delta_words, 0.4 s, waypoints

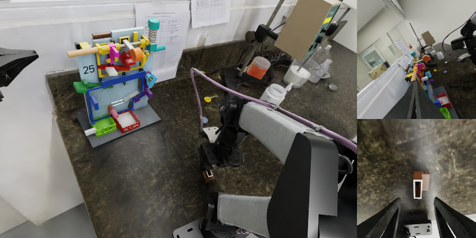R 206 519 293, 0 100 -1, 96 1 29, 52. L -229 254 332, 78 -14 61, 59 48 -65, 0. Camera 597, 15 74 66, 98 -20 0

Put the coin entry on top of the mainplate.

R right 1 down 17 away 8 tipaway 1 cw 1 open 1 L right 0 tipaway 0
